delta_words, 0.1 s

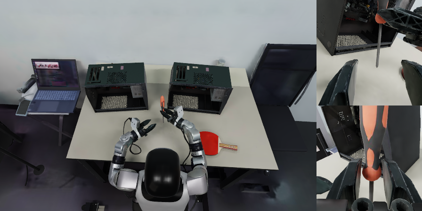R 36 860 560, -77 3 64, 62 24 74, 20. L -26 897 503, 79 2 62, 58 -34 -74, 44. Camera 1047, 1 82 57, 100 -1 0

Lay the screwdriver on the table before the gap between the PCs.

R left 1 down 4 near 4 tipaway 15 tipright 13 close 20 L left 3 up 6 near 4 tipaway 9 ccw 6 tipleft 7 open 1
